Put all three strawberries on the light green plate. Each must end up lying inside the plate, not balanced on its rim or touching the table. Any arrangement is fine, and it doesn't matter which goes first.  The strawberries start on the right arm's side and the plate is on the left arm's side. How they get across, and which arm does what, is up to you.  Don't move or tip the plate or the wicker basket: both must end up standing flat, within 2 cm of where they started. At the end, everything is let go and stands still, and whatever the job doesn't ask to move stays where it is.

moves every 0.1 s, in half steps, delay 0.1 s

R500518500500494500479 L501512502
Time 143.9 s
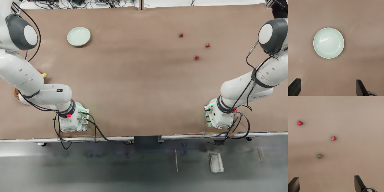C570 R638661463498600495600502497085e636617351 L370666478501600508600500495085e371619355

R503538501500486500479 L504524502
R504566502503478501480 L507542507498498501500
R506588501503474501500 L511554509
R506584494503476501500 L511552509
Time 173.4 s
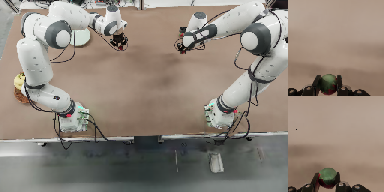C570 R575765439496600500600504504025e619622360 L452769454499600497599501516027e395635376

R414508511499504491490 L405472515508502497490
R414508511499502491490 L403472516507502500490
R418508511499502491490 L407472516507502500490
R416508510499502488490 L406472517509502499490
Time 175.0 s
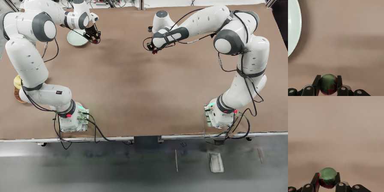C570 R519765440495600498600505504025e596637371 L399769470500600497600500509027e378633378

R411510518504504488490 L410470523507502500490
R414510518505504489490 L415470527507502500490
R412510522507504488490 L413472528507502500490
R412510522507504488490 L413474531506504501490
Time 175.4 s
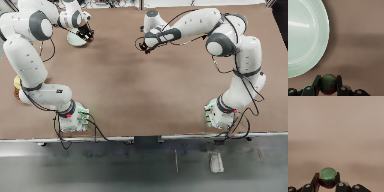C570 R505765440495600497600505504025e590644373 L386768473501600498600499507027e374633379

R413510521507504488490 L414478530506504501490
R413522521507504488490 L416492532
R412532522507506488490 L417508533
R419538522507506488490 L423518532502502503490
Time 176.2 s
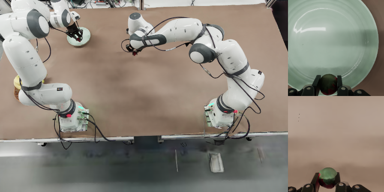C570 R482774441495600495600505504025e577664378 L366775477501600497600499503027e367638384

R495550518509504489490 L488534522507502503490
R499534517509504489490 L493518522507502503490
R501520516511504491490 L493506522507500503490
R503512515511504491490 L492498520507500503490
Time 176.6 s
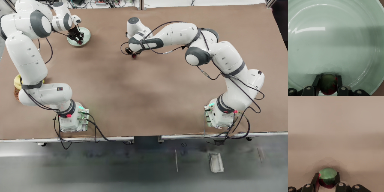C570 R481781442496600495600504504025e575670379 L365781478501600497600499502027e366641387

R503508512511504491527 L492498517507500503526
R503506512511504491527 L492498517507500503526
R503506512511504491527 L492498517507500503526
R505506511511504491518 L492498517507500503516
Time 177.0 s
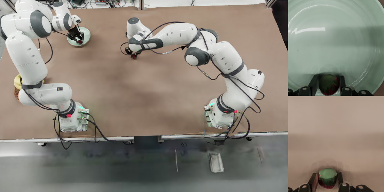C570 R481781442496600495600505504045e575671379 L365782478501600497600499502048e366642388

R505508511511504491506 L492494517507500503505
R505508511511504491500 L493492514507500503500
R505508511511504491500 L494492509
R505508511511504491500 L494492506
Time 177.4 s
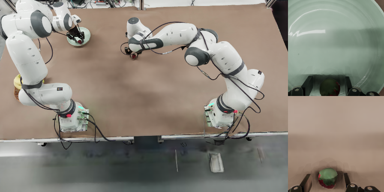C570 R481781442496600495600505504052e574671379 L365782480501600499600499502052e366642388

R505508511511504491500 L495494503
R504506509509504492500 L495494503
R503504508507504493500 L497494502
R502502506504502495500 L497494502
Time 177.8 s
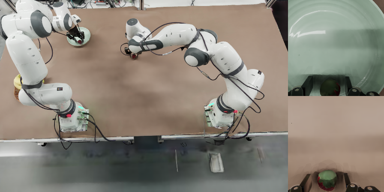C570 R481782442498600499600502503052e574672379 L365782480501600499600499502052e366642388

R504480507 L497474502
R507460507 L497454502
R522428512502492496500 L511420495
R538400513501482494500 L528388484
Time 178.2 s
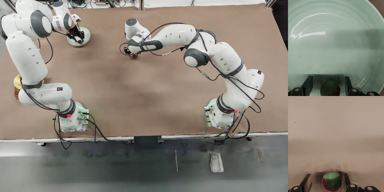C570 R480780444498600500600502503052e574671378 L365780482501600501600499502052e367641387

R566404521501476494512 L555390466499500503512
R589416525499472496512 L580406454498500501512
R606440526497474495512 L593430441497498502510
R617466521495474496500 L596460432
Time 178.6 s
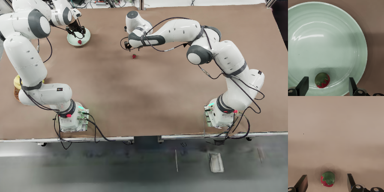C570 R486768450499600502599501513064e578665379 L373768481501600501600499500064e370636382

R618484518495472496500 L595476430497494502500
R613492514496472498500 L591482431499494503500
R608494515497472499500 L588484434499494503500
R605492514497472499500 L586482438
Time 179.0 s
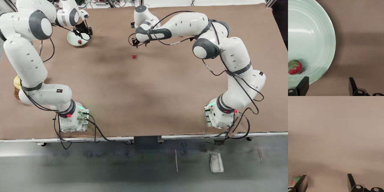C570 R500768456500600500597500524064e584658381 L388768475502600499600498501064e374634379

R605490514498472501500 L585480439502496503500
R605488514498472501500 L584480442503496505500
R605488514500472500500 L584480442503496505500
R604488513500472500500 L583480440503496505500
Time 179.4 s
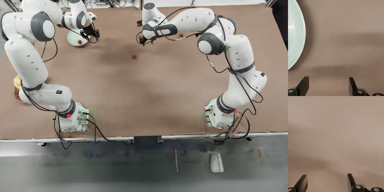C570 R513768462500600500594500535064e590654384 L403768469502600498600498501064e379632378

R603488514500472500500 L581480442505498504500
R603488514498472501500 L580480443506498506500
R603488514498472501500 L578480444504498507500
R603488514498472501500 L576480445504498507500
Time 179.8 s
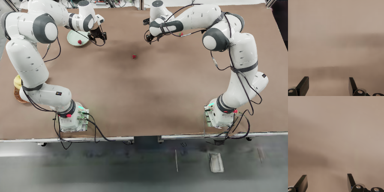C570 R526769468501600500589500545064e596650386 L417769464502600498600498501064e383632376

R603488514498472501500 L576480445504498507500
R601488515500472500500 L575482446504498507500
R600488513500472500500 L575482446506496506500
R598488514501472502500 L576484448506496506500
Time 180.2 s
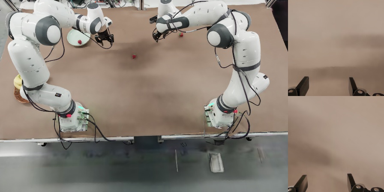C570 R540769474501600500583499555064e602648388 L431769458502600497600498501064e387632375

R597488513499472503500 L575486450506498506500
R598488514498472501500 L575488450506498506500
R598488514498472501500 L576488455506498506500
R596488515500472500500 L577490457505498504500
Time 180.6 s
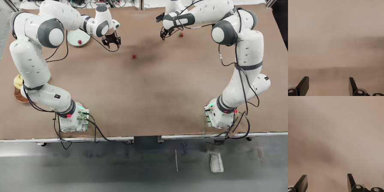C570 R554770481501600500575500566064e608647390 L446768451502600498600498501064e392631373

R595490514500472500500 L579492460505498504500
R594490512501472502500 L582494465505498504500
R594490512501472502500 L584496468506498506500
R594488512501472502500 L588500470504498507500
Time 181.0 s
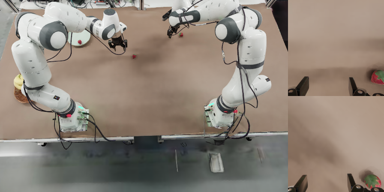C570 R566770486501600500568500573064e613647392 L458768445502600498600498501064e396632371

R594488512498474501500 L588502470503498505500
R586488510498474501500 L581504473503498505500
R566488502498480501500 L559502480502498506500
R555490500498480501500 L546500486502496506500
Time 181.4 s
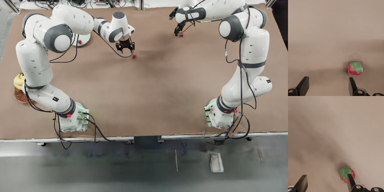C570 R579770492500600500560500580064e618647394 L472769440503600499600497501064e401634371

R546490496500482500500 L538498489503496508500
R540490495500482500500 L532498491503498508500
R536492496500484500500 L529496490504498507500
R532492493498484501500 L525496491503498505500
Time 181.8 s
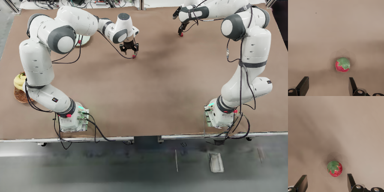C570 R584770494501600500555499584064e621647394 L477769438502600499600498501064e404636372

R526492492498488501500 L519496492503498505500
R524492493498488501500 L514496493502498506500
R523492495498488501500 L514496493503498508500
R523492495498486501500 L516496492503498508500
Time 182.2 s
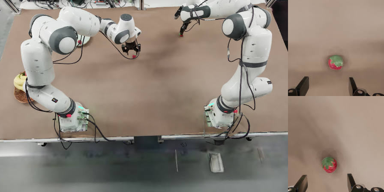C570 R587770494500600500552500585064e622647395 L480769437503600498600498501064e405636372

R524494496498486501500 L519496492504498507500
R520494494498488501500 L513496494503498505500
R514494493498490501500 L505496497503496505500
R509494492498492501500 L500496500503496505500
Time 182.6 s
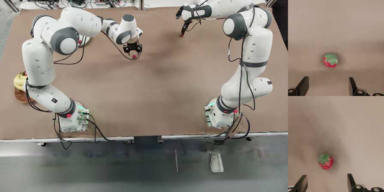C570 R589770495500600500549500587064e623647395 L482769436502600498600498501064e406637372

R505494489498492501500 L498494501503496505500
R505494489498494501500 L498494501503498505500
R508494490498494501500 L498494501503498505500
R508494490 L497494499503498505500
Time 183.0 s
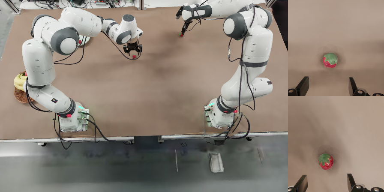C570 R589770495500600500549500587064e623647395 L482769436502600498600498501064e406637372

R508494490 L497494499503498505500
R508494490 L497496499503498505500
R508494490 L497496499503498505500
R508494490 L497496499503498505500
R508496490 L497494499503498505500
R507496488 L497494499503498505500
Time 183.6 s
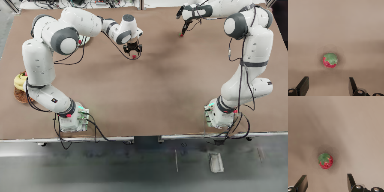C570 R589770495499600500547500588064e624647395 L482769437502600499600498502064e406637372

R504496488 L497494499503498505500
R503496486 L499494498503498505500
R501496487 L499494498503498505500
R503496486 L499494498
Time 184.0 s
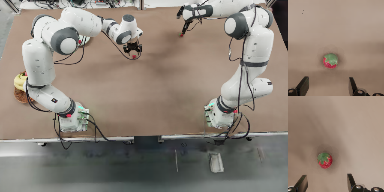C570 R589770495499600500547500588064e624647395 L482769437502600499600498502064e406637372

R504496488 L499494498
R504496488 L499494498
R504496488 L499494498
R504496488 L499496498
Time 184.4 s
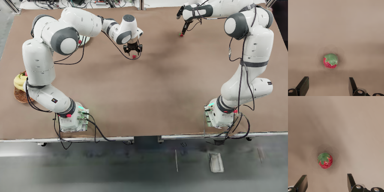C570 R589770495499600500547500588064e624647395 L482769437501600500600499502064e406637372

R504496488 L499496498
R489508495 L497508514
R477520501499498498500 L497520531
R468538507501496497500 L496538538500502500500
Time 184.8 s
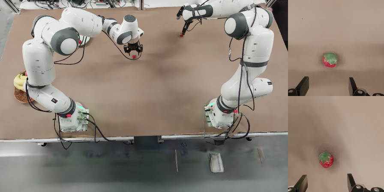C570 R589770494499600500546501589064e624647395 L483769437500600500600500502064e407638372

R466552510 L496550538
R468562516 L499554534
R472558523502500499500 L500548529
R479552530 L502540525502506499500
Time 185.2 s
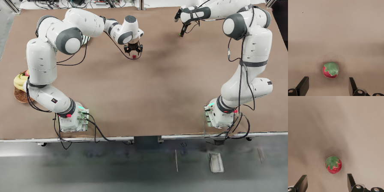C570 R586775492500600498543502590064e623649396 L482776440499600499600501503064e409642375

R484546534506502501500 L502532521501506497500
R488540532 L501526516502506496500
R488538529 L500522514502506496500
R490534528504500499500 L499520513502506496500
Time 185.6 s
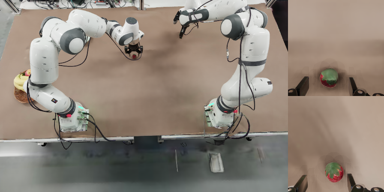C570 R585779492500600498543502590064e622652398 L482780441499600499600501503064e410645378

R490534528 L499520513503506498500
R491534530 L499520513503506498500
R488530529506502501460 L499516513502504496460
R488526529506502501460 L499512513502504496460
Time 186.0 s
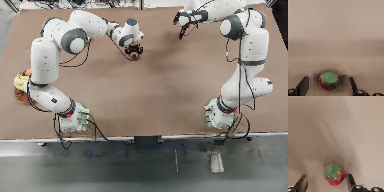C570 R585782492500600497542502591063e622653399 L482782441498600499600502502062e410646378

R490520528506502501460 L499508513502504496460
R490518528504502499460 L499504513502504496460
R490516528504502499468 L501504512502504496469
R490516528504502499473 L501504512502504496476
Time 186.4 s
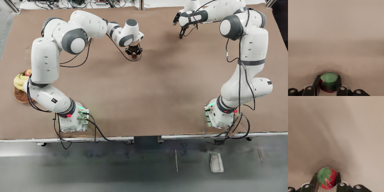C570 R585782493500600498542502591028e622654399 L482782442499600499600501502025e411646379

R492518527504502499473 L499504510502504496476
R490518525504502499473 L500504507501502497476
R492518524 L500504507
R493514522 L499504506
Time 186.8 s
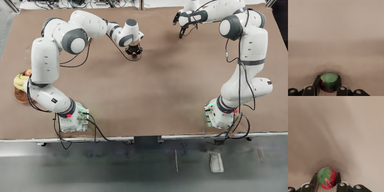C570 R585782494500600498543502590028e622654399 L482782442499600499600501501025e411646379

R494514520 L499504506
R493514519 L499504506
R493514519 L499504506
R493514519 L499504506
R493514519 L499502506
R493514519 L499502503
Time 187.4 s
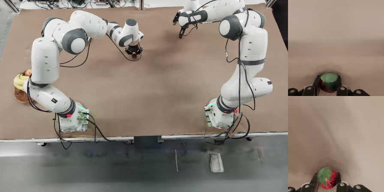C570 R584782494500600498542502591028e621655400 L482783443499600500600501501025e411646379

R495514518
R494514513
R497514509
R499514506
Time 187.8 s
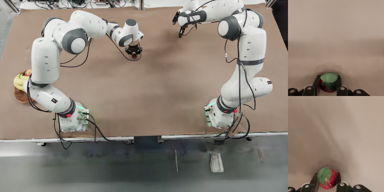C570 R584782496501600499542500591028e621655400 L482783443499600500600501501025e411646379

R498514504
R499514503
R499514503
R499514503
R499514503
R499514503
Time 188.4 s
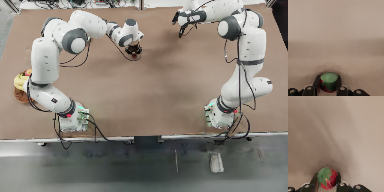C570 R584782496501600499542500591027e620656400 L482783443500600500600500501025e411646379

R499514503
R499514503
R499514503
R499498503 L501484497
R499482503 L501466497
R492450498501508502490 L488432503
R485418491500514500490 L477398508
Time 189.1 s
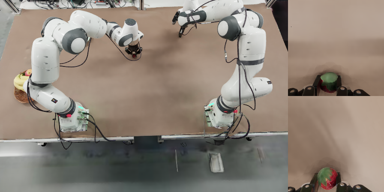C570 R584782497500600500542500591027e620655400 L482782444501600500600499501025e410645379

R467408476498518501490 L450392519
R452404457496518501490 L426398522
R446412444496518501490 L415418520
R439434433494518502490 L405446515
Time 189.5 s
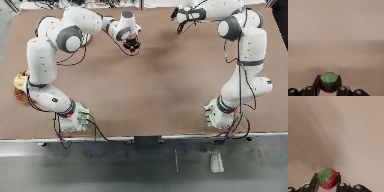C570 R576771497501600503550497587027e618652397 L475769451502600501600498501025e404641377

R434452426494518502490 L401466513
R438468421492516503490 L402476512
R437474419491518501490 L403478513
R437476419492518503490 L404476518
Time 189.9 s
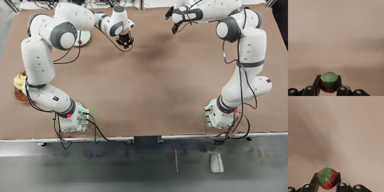C570 R566770493501600503554497584027e614650395 L463769456501600500600499501025e400638378

R439474423492518503490 L407474518
R439472423492518503490 L403472521
R438472424494518502490 L404472522
R440472424494518502490 L406472521
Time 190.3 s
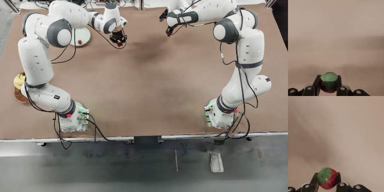C570 R555770487501600503560497580027e609650393 L450769462501600499600499501025e395638379

R439472423494518502490 L406474521
R440472424494518502490 L406474521
R444472427494518502490 L411476521
R444472429494518502490 L409474522
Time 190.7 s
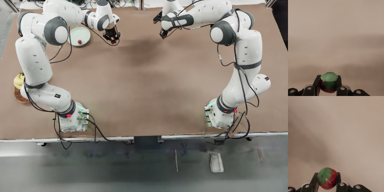C570 R541770479501600503566498575027e604650390 L436769469501600499600499501025e390637381

R442472430494518502490 L407474523
R444472434494518502490 L412474522
R441472436494518502490 L412474527
R439472437494518502490 L413472528
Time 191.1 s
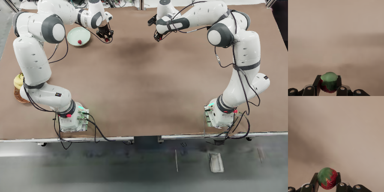C570 R532770473500600503570498571027e600650388 L424769474501600499600499501025e386637382

R440472441494518502490 L417472531501498502490
R438474443493518500490 L417472533
R436476444493520500490 L416474536
R436480446493518500490 L418478535
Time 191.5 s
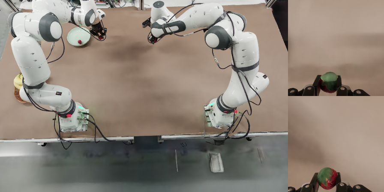C570 R522768466500600503575498566027e596651386 L411768479501600501600499501025e382638383

R433484449493518500490 L419482537
R433488449493518500490 L418486540
R435490452493518500490 L421490540
R432490451493518500490 L420492543
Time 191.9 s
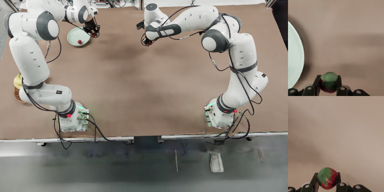C570 R509768459500600503580498560027e590653383 L396766486501600501600499501025e377639385

R430490453493520500490 L420492546
R431488454493518500490 L422492545
R430488453491518501490 L420492546
R430490453491518501490 L420492546
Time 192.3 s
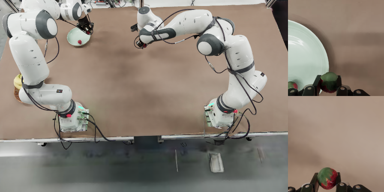C570 R500768454501600503584498555027e586656382 L385766491501600501600499501025e374641387

R431490454491518501490 L423492546
R433502456491520501490 L423502546
R433514456491520501490 L423512546
R436522458491518501490 L429520545
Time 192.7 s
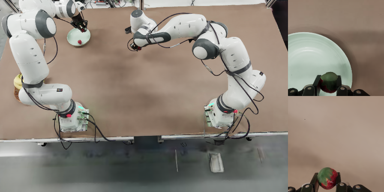C570 R489769448501600503587498549027e580662380 L373767497500600501600500501025e369646391

R450540464491520501490 L442540539
R462550472492520503490 L454554533
R478548481492520503490 L475556524497498502490
R488540489492518503490 L488552518
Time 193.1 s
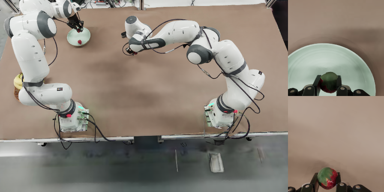C570 R483778444502600503591497542027e576669379 L364775501501600500600499502025e367652395

R491524494493514504490 L497534517
R492510496493510504490 L500520514
R493500493493508504490 L500506514
R493500490493508504490 L499498513
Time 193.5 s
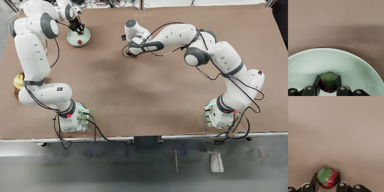C570 R483783444502600503592497539027e574673380 L364781501501600499600499502025e366656398

R493498490493508504525 L499498513501500502528
R493498490493506504525 L499498510501500502528
R493498490493506504525 L499498510501500502528
R493498490493506504518 L499498510501500502518
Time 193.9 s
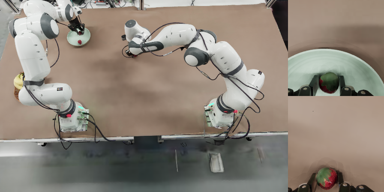C570 R483784444502600503592497539047e574673380 L364782501501600499600499502047e366657398

R493492490493506504505 L499494510501500502506
R493490490493506504500 L498492511
R495490489493506504500 L498490511
R495490489493506504500 L499490510
R495490489493506504500 L499490510
R495490489493506504500 L499490510
R495490489493506504500 L499490510
